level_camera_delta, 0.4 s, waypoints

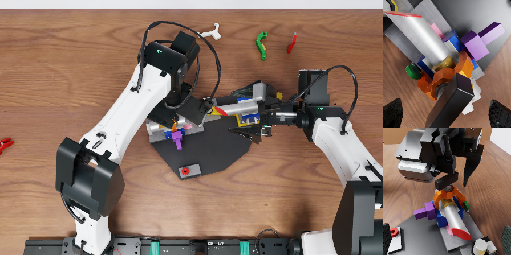R 106 716 284, -97 23 12, 13 2 99, 94. L -51 761 304, -1 100 1, -42 1 -91, 73. Camera 908, 0 95 32, 100 0 0

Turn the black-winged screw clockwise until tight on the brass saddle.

R500500500500500500501 L502498501500389498501
